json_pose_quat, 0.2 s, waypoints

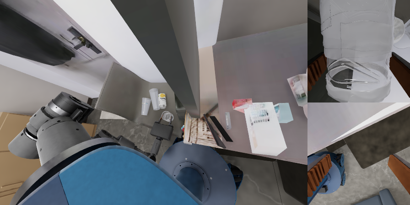R 489 -487 453, 12 0 -99, 0 -100 0, 68. L 311 320 79, 90 31 -30, -32 95 1, 67. Base. Head 42 79. Camera 321 38 790, 4 53 -85, 52 -74 -43
{"right": {"position": [0.489, -0.487, 0.453], "rotation": [0.001, -0.998, 0.000, -0.059], "gripper": 0.068}, "left": {"position": [0.311, 0.320, 0.079], "rotation": [0.582, -0.129, 0.796, 0.099], "gripper": 0.067}, "base": [0.000, 0.000, 0.000], "head": [0.733, 1.371]}

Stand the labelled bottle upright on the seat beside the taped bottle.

{"left": {"position": [0.311, 0.320, 0.080], "gripper": 0.068}, "head": [0.732, 1.373]}
